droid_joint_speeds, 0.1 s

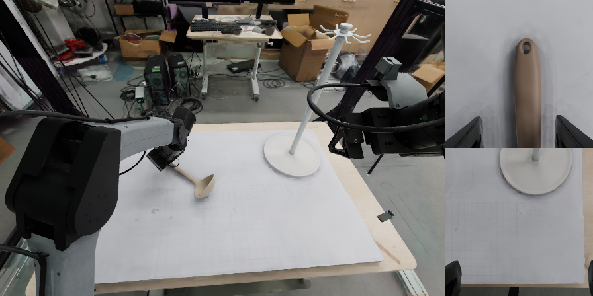R joints -12 76 98 -85 -7 -12, 269 -270 308, 46 2 -89, 2 -100 -1, 98. L joints -18 126 91 -40 -32 -65, 469 175 32, 36 44 -82, 78 -63 1, 54. Camera 51 -1 554, 66 -5 -75, -5 -100 3

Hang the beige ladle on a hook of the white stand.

[0.00, 0.00, 0.00, 0.00, 0.00, 0.00, 0.00, 0.08, 0.21, 0.17, -0.04, -0.04, -0.01, 0.46]
